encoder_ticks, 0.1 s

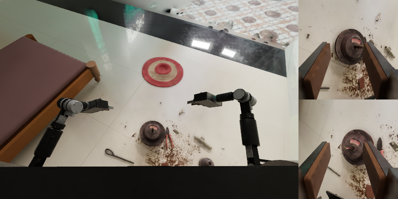R joints 115 -86 -83 -74 37 84 -4, 606 -270 490, 32 54 -78, 4 -83 -56, 31. L joints -91 -92 111 -102 -19 73 -23, 583 255 464, 35 -49 -80, -4 -86 51, 30. Torso joints 406. Base. Camera 136 1 1269, 54 0 -84, 0 -100 0
3357,1075,1102,1209,2466,3000,2007,31,1013,1000,3306,884,1827,2881,1787,30,406,0,0,2048

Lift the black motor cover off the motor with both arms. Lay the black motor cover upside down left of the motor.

3374,1042,1113,1278,2511,3049,2015,30,976,969,3305,935,1736,2914,1777,30,406,0,0,2048
